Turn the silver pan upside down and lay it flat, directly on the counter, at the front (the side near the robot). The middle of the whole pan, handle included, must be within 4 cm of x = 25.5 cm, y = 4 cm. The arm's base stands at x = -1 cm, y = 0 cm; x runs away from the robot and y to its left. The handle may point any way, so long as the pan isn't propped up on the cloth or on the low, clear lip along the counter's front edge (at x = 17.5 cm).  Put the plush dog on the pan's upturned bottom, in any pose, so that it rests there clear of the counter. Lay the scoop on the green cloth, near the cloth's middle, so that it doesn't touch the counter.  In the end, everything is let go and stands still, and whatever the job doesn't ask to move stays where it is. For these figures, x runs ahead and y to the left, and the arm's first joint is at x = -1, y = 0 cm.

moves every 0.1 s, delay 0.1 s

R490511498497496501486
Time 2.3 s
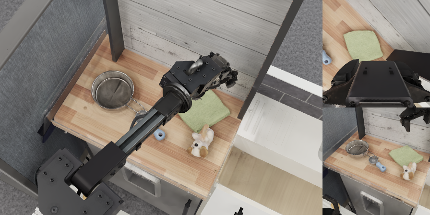C567 R523678330512594531405520475056

R483523494494492502486
R477528493492490502492
R477528494492490502500
R477528493492489502500
R477528493492489501500
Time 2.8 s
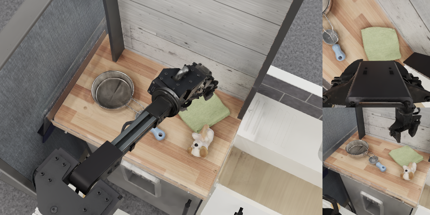C567 R514688327504597522408512462043

R477529493492489501500
R477529494492489502500
R479527494492490502500
R487519495494493501500
R489516496496494501500
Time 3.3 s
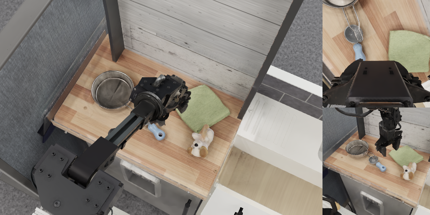C567 R504700325498599511415504447043

R491516496496494500500
R490515496495495501500
R492513496496496501500
R494511497497496500500
R496510497497497500500
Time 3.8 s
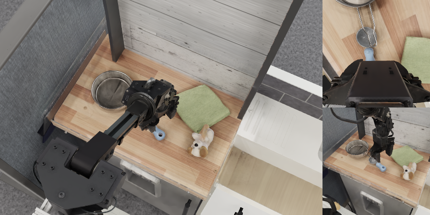C567 R499705323496600505419500441043

R496509497498497500500
R497508497498497500500
R496508497498497500500
R497508497498497500500
R499506498
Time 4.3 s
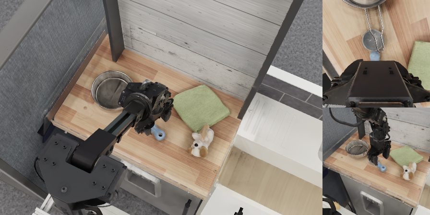C567 R497708323495600502421498438043

R501504498
R502503498
R502502499
R501503498
R502502499
R502502499
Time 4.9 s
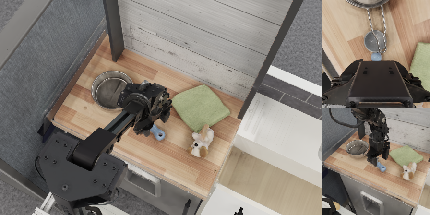C567 R496709323495600502422497437043

hold
hold
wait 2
R502510498
R503520497
R501520495
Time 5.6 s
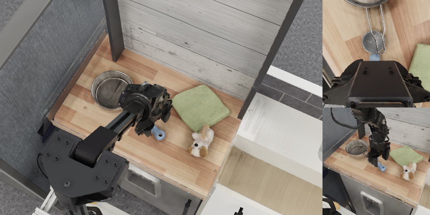C567 R497711323496600503423499436043

R499514497
R499507499499500501492
R499503499499501501492
R499501499500501500484
R499500500500501500484
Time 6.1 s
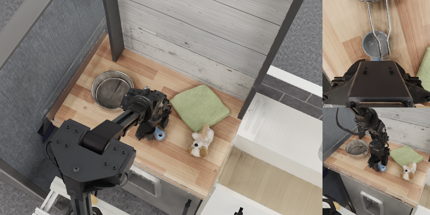C567 R497716322496600501424498435037

R499500499500501500484
R500500499500501501485
R500500499500500500487
R499500500499500500488
R499500500500500500492
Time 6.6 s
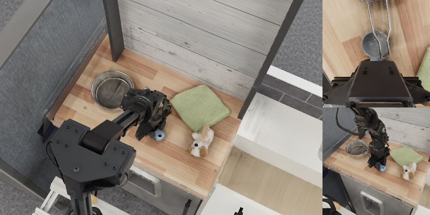C567 R497716322496600501424498435020

R500500499500500501492
R506499503500500500492
R512498507
R519498512
R525500513
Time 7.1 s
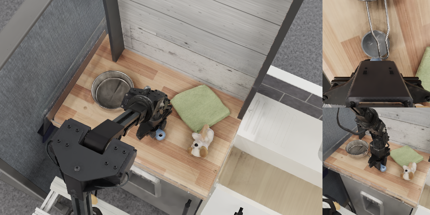C567 R498716323496600501424497435020

R522493512
R517486509
R512473507
R510464506
R507474505
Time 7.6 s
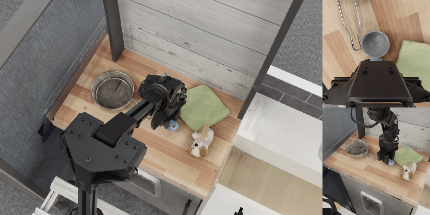C567 R504712327493600497424493435020

R506485505
R503495501
R503496501
R503495501
R503495501
R502496501
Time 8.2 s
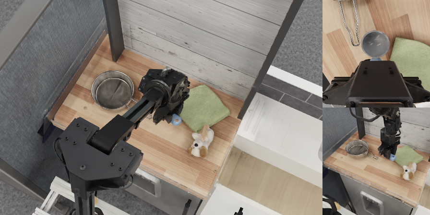C567 R506707328494600499424495435020

R502497501
hold
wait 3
R514503504
R528507507
R532508506
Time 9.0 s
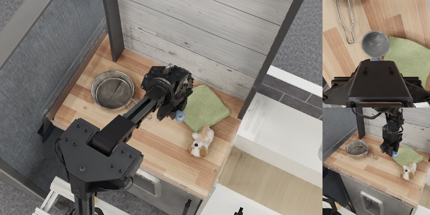C567 R510705330496600502425498434020

R530518503497502502490
R531520506
R528520504
R514519500
R503519499
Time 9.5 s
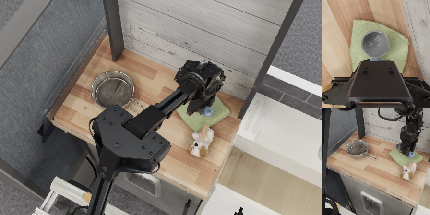C567 R524711334496600501424497435020

R499513500499500501518
R499508500500500501518
R500505500500499500514
R499505501
R499505501
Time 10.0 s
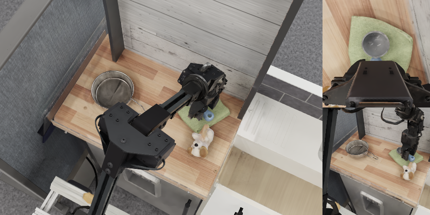C567 R524713333494600499424495435036

R500505501
R499504500
R499479500
R499454500
R500463501
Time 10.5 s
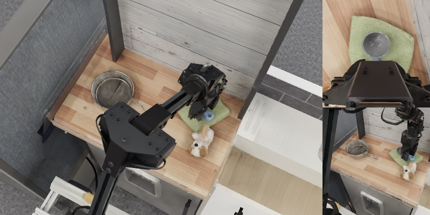C567 R524712333493600497424493435037

R502479503503500498500
R499496500
R499498499
R499498499
R499499499
hold
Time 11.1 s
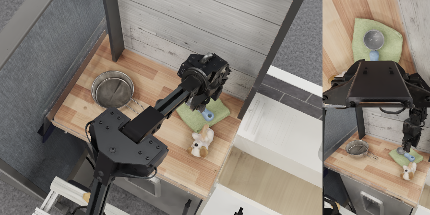C567 R525704334495600500424497435037

hold
hold
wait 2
R491499499506499505500
R482499498511498511500
R480498497514499513500
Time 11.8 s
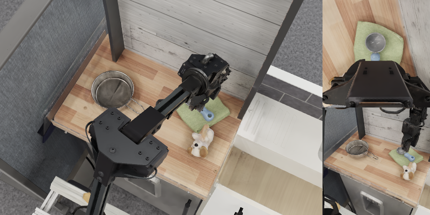C567 R522703334489599504426495432037

R480499495514499513500
R481500496514499513500
R481500495514500513500
R480500495514500513500
R480500495513499513500
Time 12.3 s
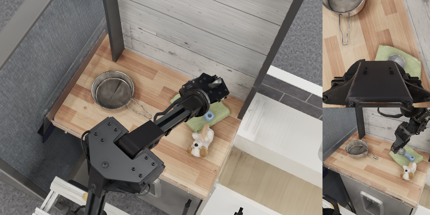C567 R512704332463589526431493428037

R479500495513499513500
R478500495513499514500
R478500494512499515500
R479500494512499515500
R487502495507500509500
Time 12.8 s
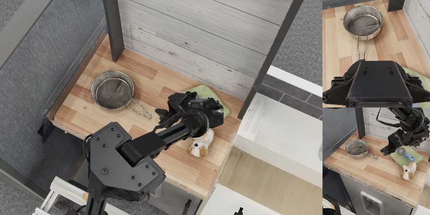C567 R502704331442569543436495423037

R489505496506500508500
R487505497508499509500
R486507496507499511500
R490508497505499509500
R492509497503500508500
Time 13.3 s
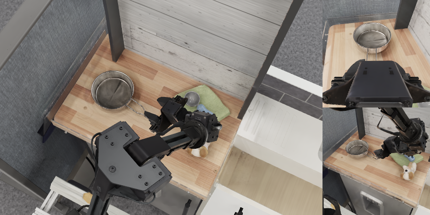C567 R497705330432554550439497421037

R492508497503500507500
R492508497504500507500
R493508497504500507500
R494507497502500506500
R496504498500501504500
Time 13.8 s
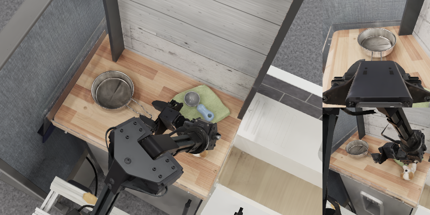C567 R494707329427543553441498419037

R498502498
R498502498
R498502498
R498502499
R499502499
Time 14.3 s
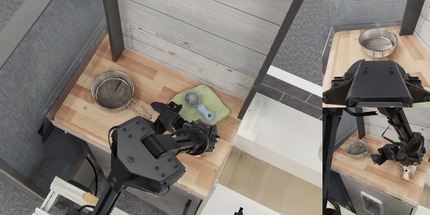C567 R493708329426541553441497420037

hold
hold
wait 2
R497509504
R494518507
R493518506
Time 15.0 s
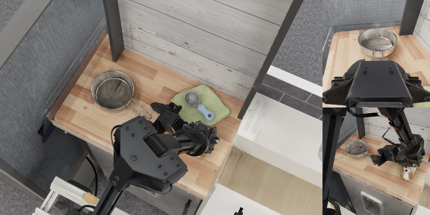C567 R493710329426539555439496421037

R495514505
R497507504500499498463
R498504502500499498463
R500502502500499498477
R500501502499499498489
